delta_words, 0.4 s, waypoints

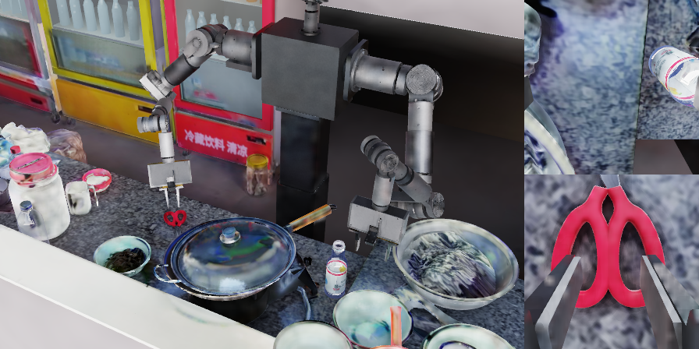R -325 1322 1741, 9 90 -42, -98 -1 -21, 28. L 309 1124 1261, -3 100 -1, -89 -2 46, 80. Camera 1381, 0 56 83, 100 0 0

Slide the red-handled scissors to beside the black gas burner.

R right 5 down 40 near 12 tipaway 0 close 1 L right 0 tipaway 0
